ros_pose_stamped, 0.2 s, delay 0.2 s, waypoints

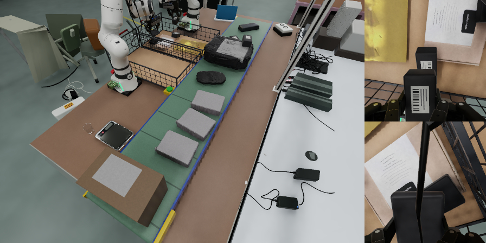R -170 74 143, -1 19 -98, -40 -90 -17, 70. L -45 250 217, 0 13 -99, -98 -20 -3, 47. Camera 879 -1129 872, -32 51 -80, 85 52 -1
right_pose: {position: {x: -0.1697, y: 0.0744, z: 0.1433}, orientation: {x: -0.975, y: 0.201, z: 0.026, w: 0.091}}
right_gripper: {position: 0.0700}
left_pose: {position: {x: -0.0451, y: 0.2499, z: 0.2170}, orientation: {x: -0.775, y: 0.629, z: 0.042, w: 0.052}}
left_gripper: {position: 0.0467}

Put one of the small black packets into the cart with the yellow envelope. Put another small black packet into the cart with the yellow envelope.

right_pose: {position: {x: -0.1735, y: 0.0768, z: 0.1453}, orientation: {x: -0.975, y: 0.200, z: 0.024, w: 0.093}}
right_gripper: {position: 0.0900}
left_pose: {position: {x: -0.1053, y: 0.2717, z: 0.1570}, orientation: {x: -0.774, y: 0.629, z: 0.043, w: 0.050}}
left_gripper: {position: 0.0063}
